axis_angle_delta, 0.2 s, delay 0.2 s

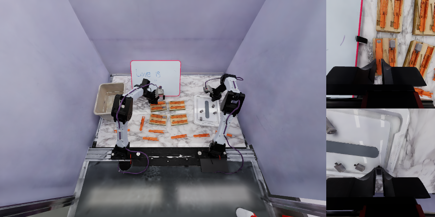R 440 -389 40, -1 38 -92, 100 1 -1, 19. L 414 88 46, 7 -70 -71, -99 -13 2, 18. Camera -169 40 957, 49 0 -87, -1 -100 0

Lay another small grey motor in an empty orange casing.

right position: -0.3 0.8 3.3; rotation: 0.89 0.29 -0.34 0.2; gripper: 0.0
left position: 0.2 -0.4 1.2; rotation: -0.32 -0.90 -0.30 1.7; gripper: 0.0
